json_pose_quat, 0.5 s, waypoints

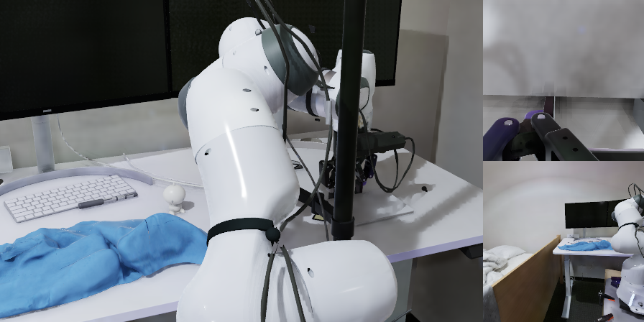R 676 -225 8, 6 -1 -100, -35 94 -3, 66. Camera -534 81 567, 93 -5 -36, -5 -100 0
{"arm": {"position": [0.676, -0.225, 0.008], "rotation": [0.029, -0.176, 0.984, -0.008], "gripper": 0.066}}

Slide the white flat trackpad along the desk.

{"arm": {"position": [0.646, -0.230, 0.007], "rotation": [0.002, -0.163, 0.987, -0.002]}}
